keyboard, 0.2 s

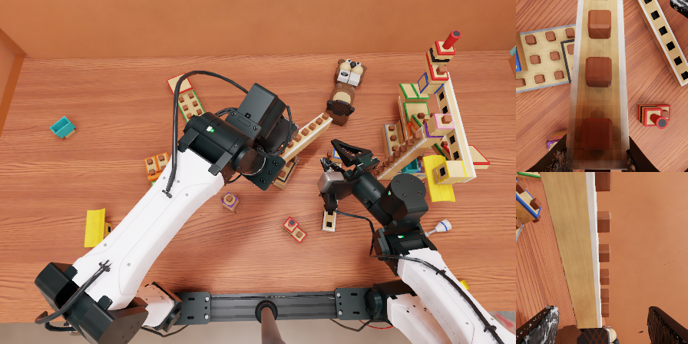R 162 606 263, -56 19 81, 23 -90 36, 52. L 16 574 220, 30 93 21, 76 -10 -65, 31. Camera 796, 0 94 34, 100 0 0

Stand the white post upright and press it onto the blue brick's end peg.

R> a4 w4 i2 q1 l1 L> w1 x31
